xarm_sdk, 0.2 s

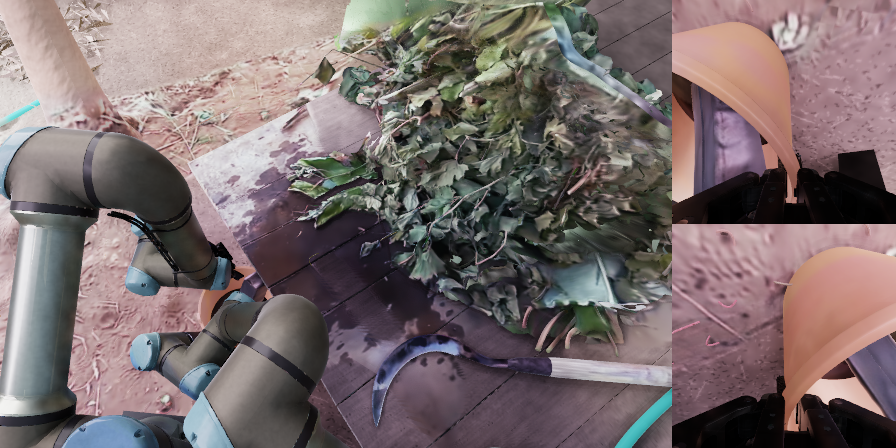R 284 233 -284, 29 -49 -82, 95 28 17, 9. L 472 285 -269, -3 -57 -82, 95 24 -21, 7. Camera 12 14 949, 47 1 -88, 8 -100 3
right.set_servo_cartesian([284.1, 232.8, -283.6, 168.4, 33.1, 100.0])
right.set_gripper_position(87)
left.set_servo_cartesian([472.2, 284.6, -269.2, -165.8, 32.0, 112.1])
left.set_gripper_position(65)

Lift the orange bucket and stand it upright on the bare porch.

right.set_servo_cartesian([284.0, 232.8, -283.7, 168.4, 33.1, 100.0])
right.set_gripper_position(0)
left.set_servo_cartesian([473.0, 285.5, -267.2, -166.0, 32.1, 111.9])
left.set_gripper_position(1)
